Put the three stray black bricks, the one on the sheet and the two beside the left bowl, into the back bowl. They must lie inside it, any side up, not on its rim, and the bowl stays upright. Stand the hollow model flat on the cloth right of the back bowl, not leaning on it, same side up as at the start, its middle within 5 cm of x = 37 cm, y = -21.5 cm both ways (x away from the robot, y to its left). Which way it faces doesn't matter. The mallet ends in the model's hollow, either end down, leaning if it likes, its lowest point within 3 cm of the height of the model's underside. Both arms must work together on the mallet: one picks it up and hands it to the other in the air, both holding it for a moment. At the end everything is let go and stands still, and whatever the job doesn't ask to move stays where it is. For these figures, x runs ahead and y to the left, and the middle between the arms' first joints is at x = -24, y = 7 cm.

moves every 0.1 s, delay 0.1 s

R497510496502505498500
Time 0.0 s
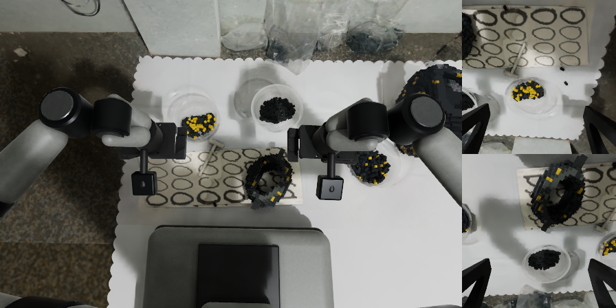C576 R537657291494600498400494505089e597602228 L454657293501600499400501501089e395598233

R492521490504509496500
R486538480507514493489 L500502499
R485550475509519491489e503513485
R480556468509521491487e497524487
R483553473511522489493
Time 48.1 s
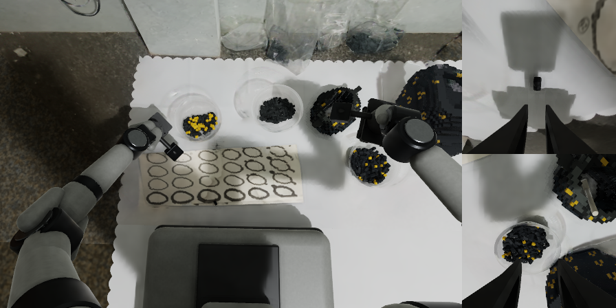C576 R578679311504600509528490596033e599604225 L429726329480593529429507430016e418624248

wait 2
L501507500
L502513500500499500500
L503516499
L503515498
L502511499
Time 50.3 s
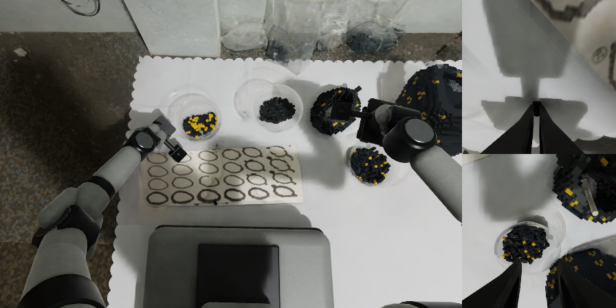C576 R578679311504600509528490596033e599604225 L432732329482594530430509430005e420626248

L498460497500497497500
L495445500502494495509
L513456492503493493500
L532474480503493493500
L550494469501495492500
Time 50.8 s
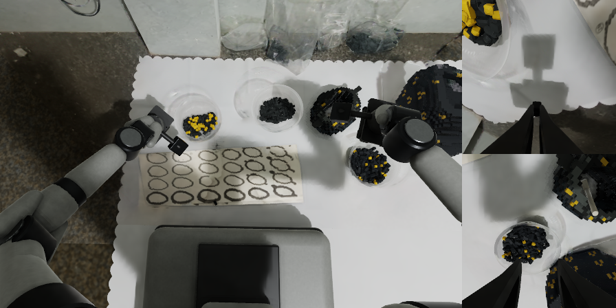C576 R578679311504600509528490596033e599604225 L440711327490593535437521425005e410618243

L555503467500496491500
L555502477500495492500
L557501485501494492500
L564500497502495491500
L568500504502496490500
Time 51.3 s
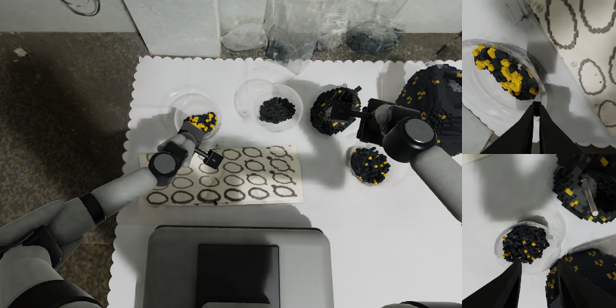C576 R578679311504600509528490596033e599604225 L469712317502593537448532421005e413624242

L564499515502496491500e535531510
L559500521502496492500e540530511
L558499525502495492500
L561499524502495492500
L562498525502495491500
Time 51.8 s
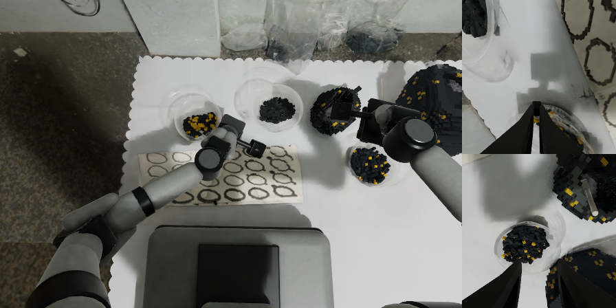C576 R578679311504600509528490596033e599604225 L499712326513591540459542419005e432636247

L562497526503496491500
L554500524503496492500
L549503521503497492500
L533513515501499495500
L520522511
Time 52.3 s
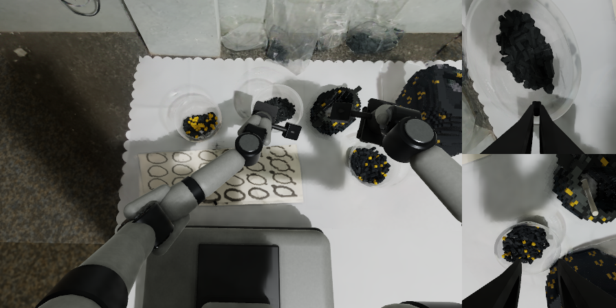C576 R578679311504600509528490596033e599604225 L522714337522586545471550418005e456640252

L511523508
L508520505
L509508503500501500514
L507500501500501500512
L505498501501501500506
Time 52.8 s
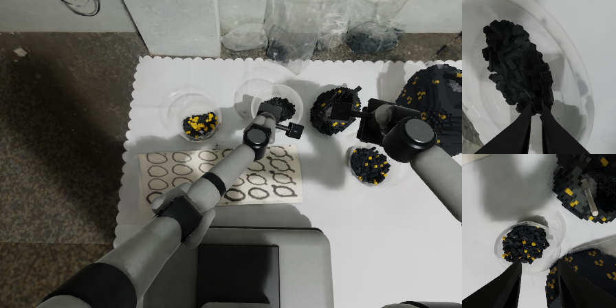C576 R578679311504600509528490596033e599604225 L525723339521587545471549418016e468637254

hold
hold
hold
hold
hold
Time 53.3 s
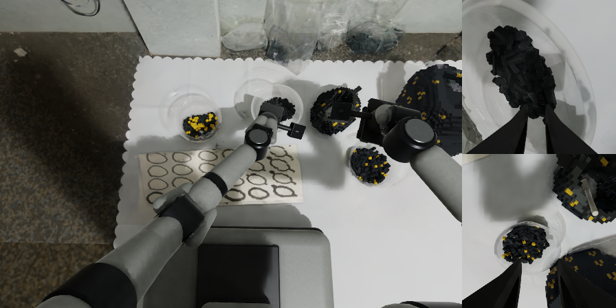C576 R578679311504600509528490596033e599604225 L525723339521587545471550418016e466638254

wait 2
L498488496
L496476492
L486472481497502500500
L471476473494503502500
L461491458490509504500
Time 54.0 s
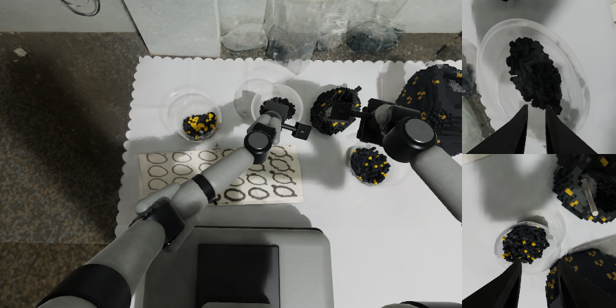C576 R578679311504600509528490596033e599604225 L525710333525587543468549419016e452639252

L457503449487513504500
L453509445486515504500
L454509444486516504500
L456506445486516504500
L457505445486515504500
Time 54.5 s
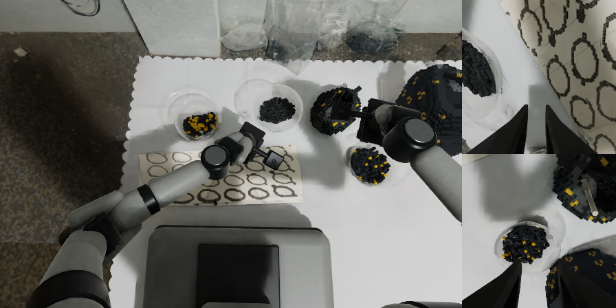C576 R578679311504600509528490596033e599604225 L506710307529594516444530423016e426633246

L458504444486515504500
L458504443485516504500
L458503443485516504500
L458502445486515504500
L464508451486515503500
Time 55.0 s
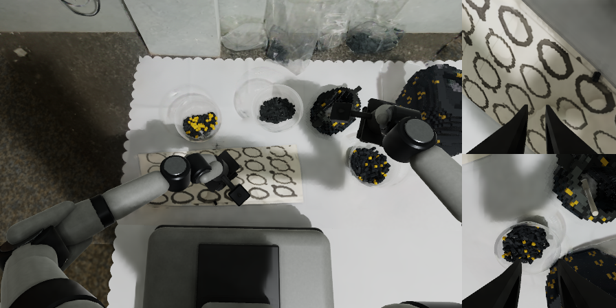C576 R578679311504600509528490596033e599604225 L486711281523596486422510439016e411623241

L469514458487515503500
L481521475491509503500
L492524488494504502500
L499519496497502501500
L504512496
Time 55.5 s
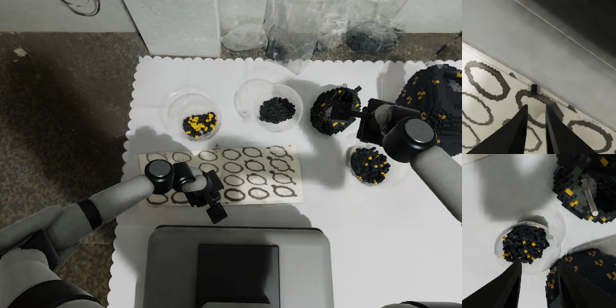C576 R578679311504600509528490596033e599604225 L478720271517594471413500450016e409622239

L502505499e502508497
L499503499e500505497
L500501496
L500500496
L500500496
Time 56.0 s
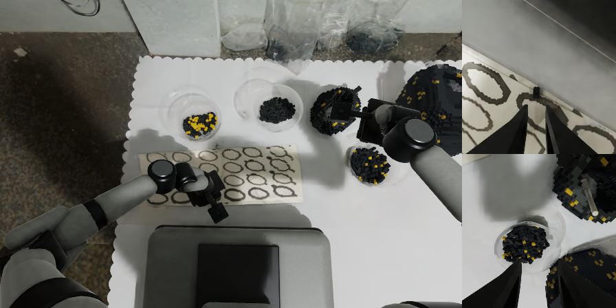C576 R578679311504600509528490596033e599604225 L478722272517594472413501450016e410625239

L500500496
L500500496
L500500497
hold
hold
hold
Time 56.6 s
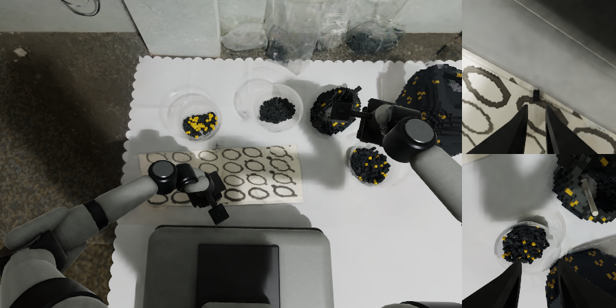C576 R578679311504600509528490596033e599604225 L478722271517594471413500451016e411626239

L501507499
L502514499500501500500
L502519499500502500500
L504518500
L505515503501501499500
L503512504
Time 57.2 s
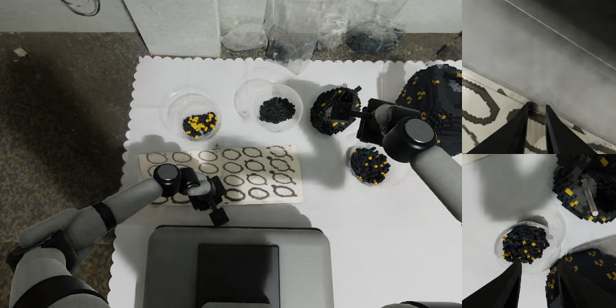C576 R578679311504600509528490596033e599604225 L478730269514594469411498454016e413629239

L503509505
L502508505
L502505504501499499495
L500504503501499499495
L499503502500499500495
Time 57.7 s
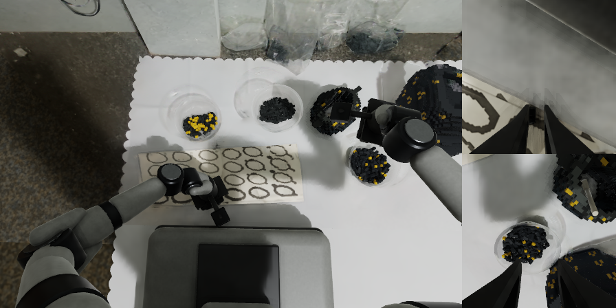C576 R578679311504600509528490596033e599604225 L479732269515594470411500454011e416631240

L498503501500499500495
L497503501
L496503501
L498503501
L498503501
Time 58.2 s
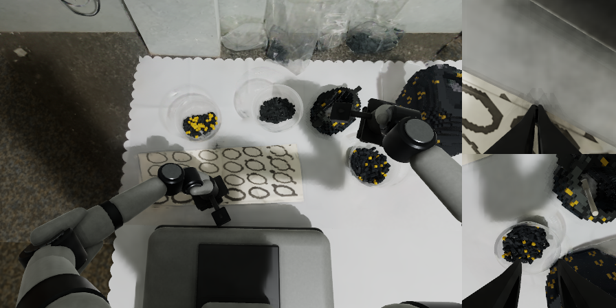C576 R578679311504600509528490596033e599604225 L480732270516594470411500455003e416631240

L497503500
L497503500
L497503500
L497503500
L497503500
L498503500
L498502501
L498502501
L497503500
L497503500
L498503500
L498502501
L497503501
L497503500
L497499500500499501506
L497496500500499501506
L499495502500499500516
L499497500500500500514
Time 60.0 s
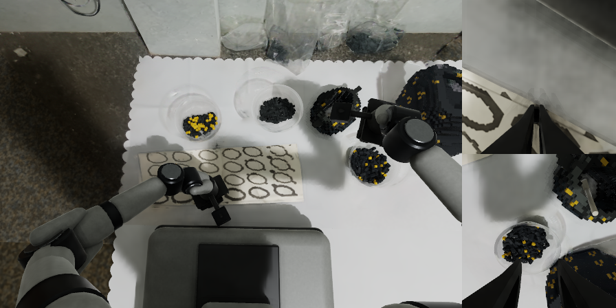C576 R578679311504600509528490596033e599604225 L479732270516594470411500454011e416631240

L500497500500500500508
L500497500
L500498500
hold
hold
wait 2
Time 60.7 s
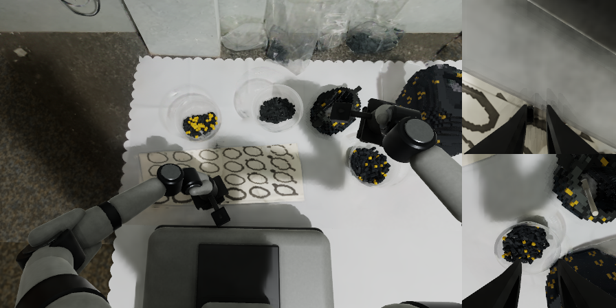C576 R578679311504600509528490596033e599604225 L479732269516594470411500454018e415631240

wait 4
L503500502
L505500505
L504502505
L503504503
L502504502
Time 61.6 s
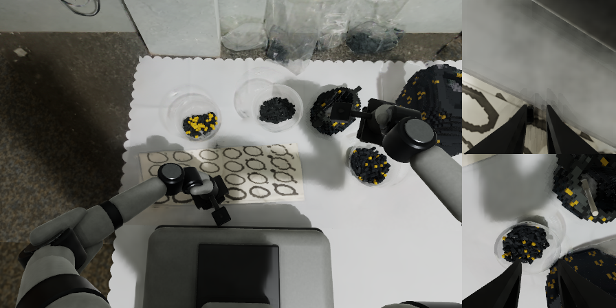C576 R578679311504600509528490596033e599604225 L480732270515594469411499454018e416631240

L501505503
L501504503
L500503503
L500503502
L500503502
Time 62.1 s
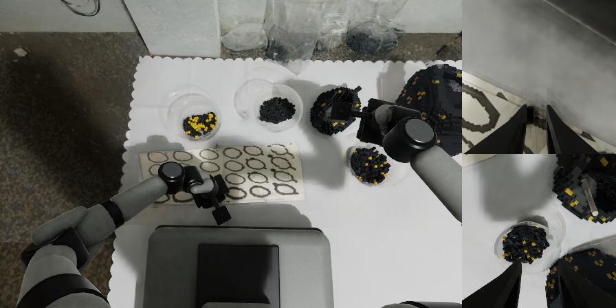C576 R578679311504600509528490596033e599604225 L480732271516594469411500454018e416632240

L500503502
L500503502
L500503501
L499503501
L499503501
L499503501
L499503501
L499503501
L499503500
L499503500
hold
L501499502
L501499502
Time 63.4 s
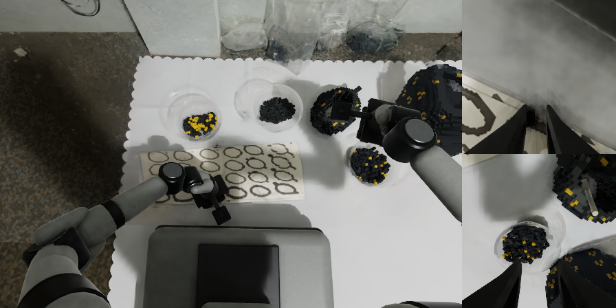C576 R578679311504600509528490596033e599604225 L480733271515594470411499454018e417632240

L501498501
L501497501
L500498501500500500495
L501498500500500500495
L501499499500500500493
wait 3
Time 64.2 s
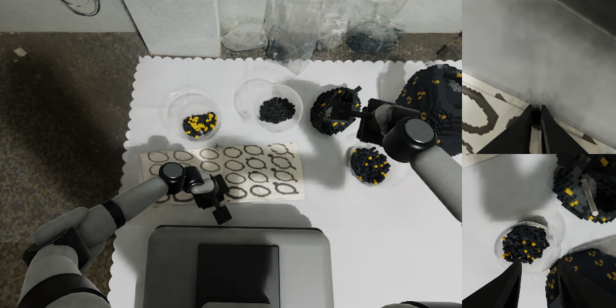C576 R578679311504600509528490596033e599604225 L480733271516594470411500454009e417632240

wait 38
L500500500500500500510
L499500500500500500510
L500500500500500500506
hold
hold
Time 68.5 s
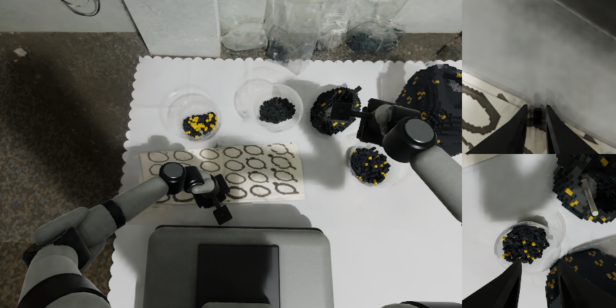C576 R578679311504600509528490596033e599604225 L481733271516594470411500454017e417632240

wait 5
L500501500
hold
L499501500499500500495
L499501500500500500495
L498502500500500500494
L500500500500500500495
hold
hold
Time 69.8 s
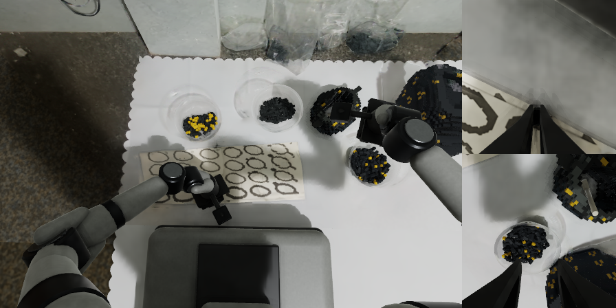C576 R578679311504600509528490596033e599604225 L480733271515594470411500453005e416631240

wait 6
L500488500501499500495
L500475500502497499495
L501458505506492499500
L499450510509486500509
L512462527512483498500
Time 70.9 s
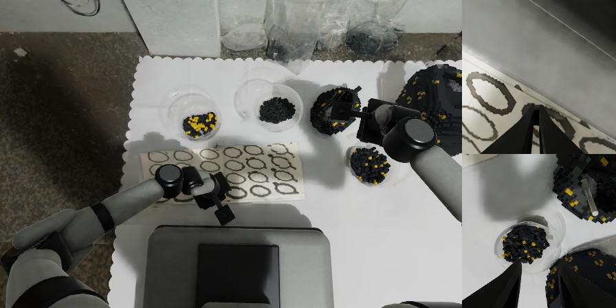C576 R578679311504600509528490596033e599604225 L483721272520595477415505447005e412627239

L523480543513482498500
L532493551512483498500
L543494553513486496500
L541497555513485496500
L539498554512485497500
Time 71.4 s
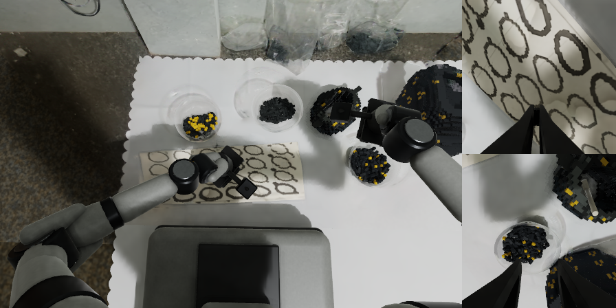C576 R578679311504600509528490596033e599604225 L497713297525596508437523425005e418630242

L540497554512485497500
L541495554512486496500
L541495554512486496500
L540496554512485497500
L538499547511486497500e558512510
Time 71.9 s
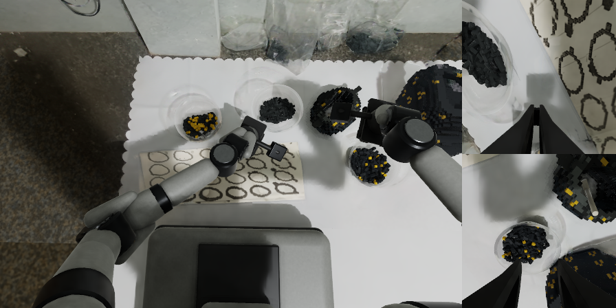C576 R578679311504600509528490596033e599604225 L514713325523591534460541418005e440639248

L536501541511488496500
L526512527506493497500
L518520516
L512521511
L509519507
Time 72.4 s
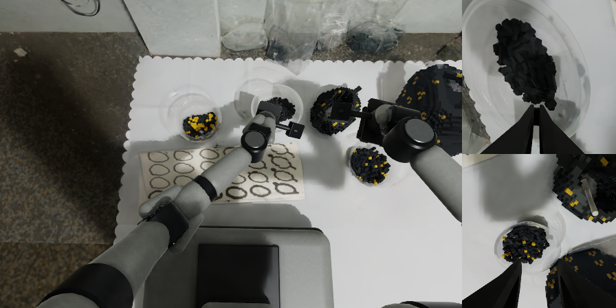C576 R578679311504600509528490596033e599604225 L523721339520587545471549418005e462640252

L509507504501501499514
L508499502501501499512
L505496502501501500506
L502498501
hold
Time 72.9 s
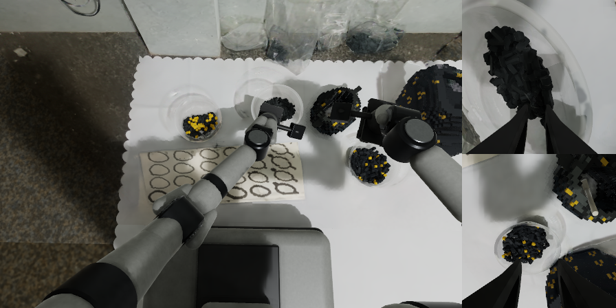C576 R578679311504600509528490596033e599604225 L525723339521587544471549418016e468638254

hold
hold
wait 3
L499490497
L497480493
L490471489
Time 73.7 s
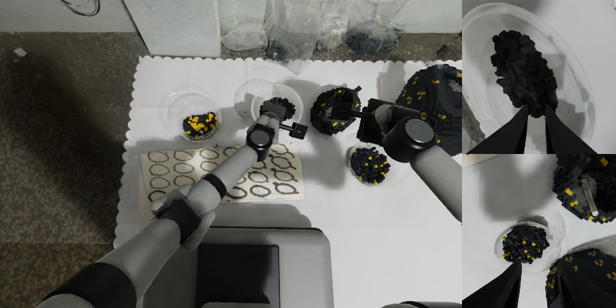C576 R578679311504600509528490596033e599604225 L528717338523586546470551419016e462638253

L477472485498499501500
L463476479493501505508
L453478475489502508508
L446479475488502509513
L446480475488503509509
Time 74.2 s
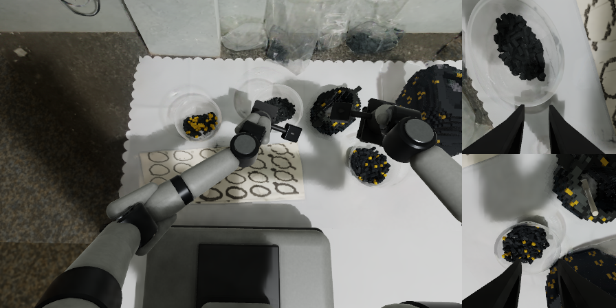C576 R578679311504600509528490596033e599604225 L512702328517592535464539415027e441636251

L450483475489503509511
L454484477490502508507
L466488482492501506507
L475492487494501504500
L488498490496501502500
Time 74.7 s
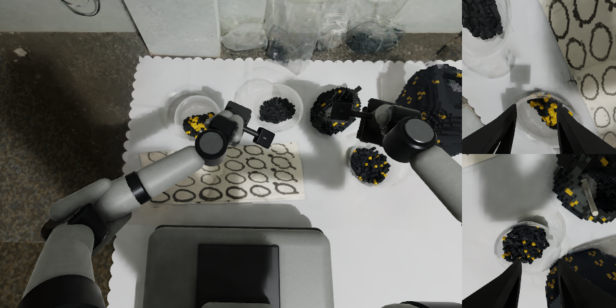C576 R578679311504600509528490596033e599604225 L494694320506597522457523413039e426627251

L495501494
L500502494
L500502495
L500502495
L500501496
L500501496
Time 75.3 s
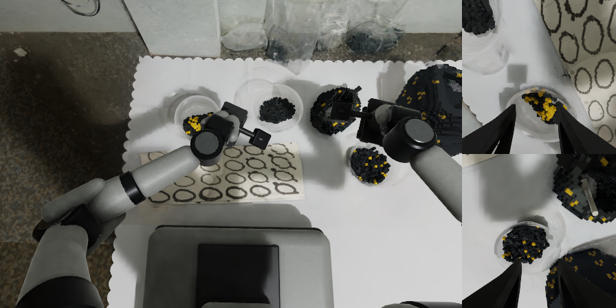C576 R578679311504600509528490596033e599604225 L492694319506598521456521412039e424626251

L499501498
hold
hold
hold
hold
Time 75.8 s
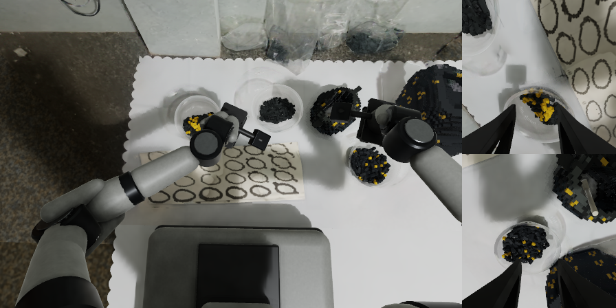C576 R578679311504600509528490596033e599604225 L492694319506598520456520412039e424626251

hold
hold
hold
hold
hold
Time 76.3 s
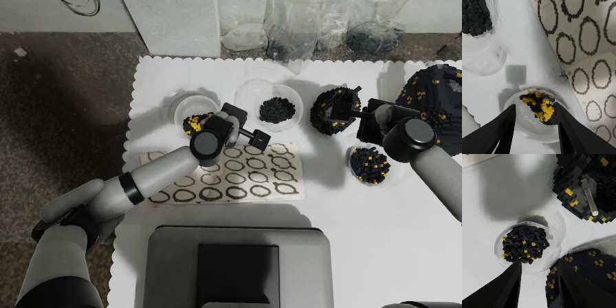C576 R578679311504600509528490596033e599604225 L492694319506598520456520412039e423626251

hold
hold
hold
hold
hold
